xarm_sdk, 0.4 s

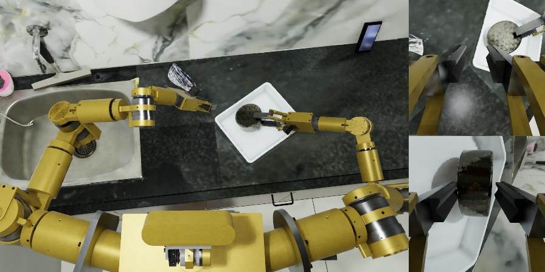R 447 -251 70, 28 80 -54, 20 50 84, 52. L 466 -45 190, 27 -50 -82, -61 -75 25, 29. Camera -34 -29 1328, 31 0 -95, -1 -100 -1
right.set_servo_cartesian([447.2, -251.3, 70.0, 122.4, -1.1, 159.8])
right.set_gripper_position(484)
left.set_servo_cartesian([465.8, -44.5, 190.3, 162.9, -30.5, -30.5])
left.set_gripper_position(274)

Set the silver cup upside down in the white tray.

right.set_servo_cartesian([447.9, -249.1, 55.5, 128.6, -0.6, 160.1])
right.set_gripper_position(778)
left.set_servo_cartesian([465.8, -44.6, 190.3, 162.9, -30.6, -30.6])
left.set_gripper_position(276)
